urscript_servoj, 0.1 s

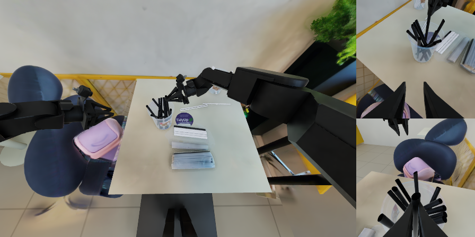R joints -62 9 86 -40 -23 63 -36, 578 63 220, -26 92 -30, 96 27 0, 7. L joints 26 -77 -56 105 59 -21 -12, 467 292 264, 47 -62 -63, -79 -61 0, 26. Torso joints 0. Base. Camera 219 25 654, 50 -2 -87, 0 -100 3
servoj([-1.0855, 0.1628, 1.5079, -0.6951, -0.3975, 1.0972, -0.6236]) # right
rq_move(237) # right
servoj([0.4529, -1.3397, -0.9826, 1.8371, 1.0293, -0.3749, -0.2161]) # left
rq_move(190) # left
set_torso([0.000])
set_base([0.000, 0.000, 0.0000])

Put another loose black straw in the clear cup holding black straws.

servoj([-1.0812, 0.1587, 1.5136, -0.6832, -0.3865, 1.0954, -0.6376]) # right
rq_move(255) # right
rq_move(188) # left
set_base([0.000, 0.000, 0.0001])
